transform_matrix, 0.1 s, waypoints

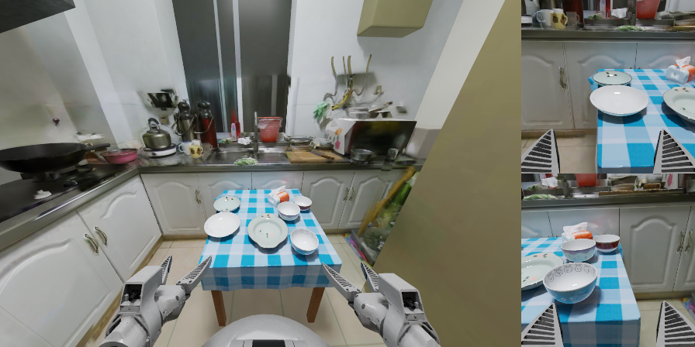R 341 -244 92, 93 4 -36, 4 -100 -2, 119. L 347 251 111, 94 -2 -33, -1 -100 2, 119. Base. Head 0 24. Camera 35 25 557, 91 0 -41, 0 -100 1
right matrix: 0.363 0.035 0.931 0.341 -0.002 -0.999 0.039 -0.244 0.932 -0.016 -0.363 0.092; gripper: 0.119
left matrix: 0.333 -0.008 0.943 0.347 0.020 -1.000 -0.016 0.251 0.943 0.024 -0.333 0.111; gripper: 0.119
base: 0.000 0.000 0.000
head: 0.000 0.423

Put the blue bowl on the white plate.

left matrix: 0.334 -0.008 0.943 0.347 0.020 -1.000 -0.016 0.251 0.943 0.024 -0.333 0.111
base: 0.010 0.001 0.001
